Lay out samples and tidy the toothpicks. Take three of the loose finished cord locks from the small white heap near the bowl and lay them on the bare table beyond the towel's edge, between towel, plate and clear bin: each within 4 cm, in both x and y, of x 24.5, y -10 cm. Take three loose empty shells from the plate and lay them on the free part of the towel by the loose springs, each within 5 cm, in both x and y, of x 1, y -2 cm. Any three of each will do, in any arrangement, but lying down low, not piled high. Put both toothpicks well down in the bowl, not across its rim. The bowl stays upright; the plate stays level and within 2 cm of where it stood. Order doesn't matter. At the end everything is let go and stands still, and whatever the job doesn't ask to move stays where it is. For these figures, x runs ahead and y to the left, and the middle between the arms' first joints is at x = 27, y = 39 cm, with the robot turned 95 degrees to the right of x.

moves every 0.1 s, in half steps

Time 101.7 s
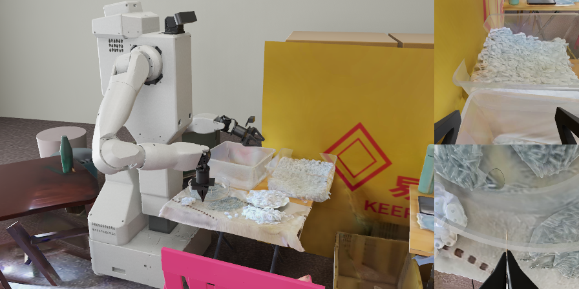C520 R485717669502600505600499494001e402640600 L557680755588537470468501405089e405669802

R495468498
R484494502
R487500500
R494498500
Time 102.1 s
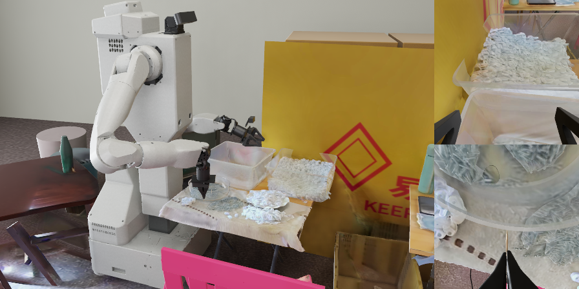C520 R485715669502600506600498494001e401639600 L557680755588537470468501405089e405669802

R496496499
R496496499
R497498499
hold
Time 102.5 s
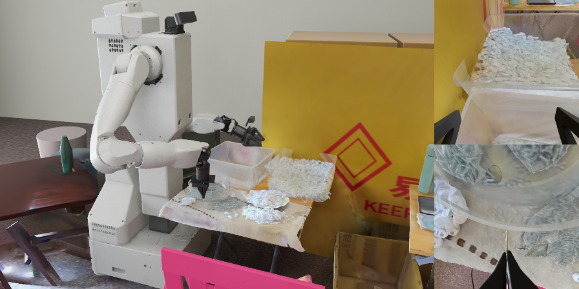C520 R485715669501600506600499494001e400639599 L557680755588537470468501405089e405669802

hold
R498488501506500500500
R499476503515500499500
R500460506523500498500
R501450510528502496500
